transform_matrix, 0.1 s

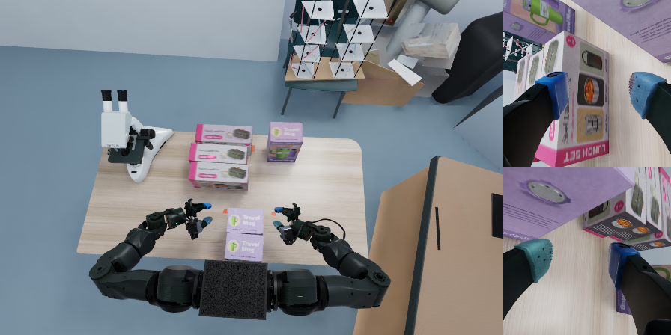R 229 -127 187, 48 72 -49, 73 -2 69, 50. L 238 123 189, 46 -75 -47, -70 1 -71, 50. Camera 53 -35 1230, 33 0 -94, 2 -100 0
right matrix: -0.488 0.726 0.484 0.229 0.690 -0.018 0.724 -0.127 0.534 0.687 -0.492 0.187; gripper: 0.050
left matrix: -0.543 -0.700 0.465 0.238 -0.662 0.015 -0.750 0.123 0.518 -0.714 -0.471 0.189; gripper: 0.050

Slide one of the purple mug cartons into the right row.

right matrix: -0.487 0.729 0.481 0.210 0.692 -0.014 0.722 -0.137 0.533 0.684 -0.498 0.196
left matrix: -0.559 -0.706 0.434 0.218 -0.625 0.015 -0.781 0.111 0.545 -0.708 -0.449 0.197
